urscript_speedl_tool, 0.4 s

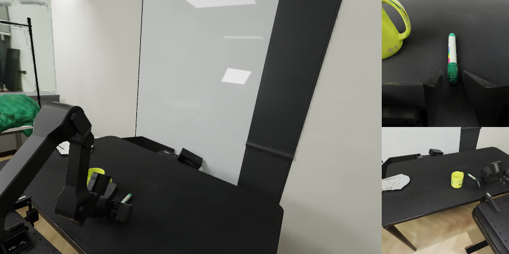R -223 532 602, 17 63 76, 98 -1 -22, 31. Camera 553, 4 27 96, 99 -13 0

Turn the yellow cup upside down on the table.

speedl(in_tool([0.035, -0.003, -0.021, 0.01, -0.05, 0.09]), a=5)
rq_move(103)
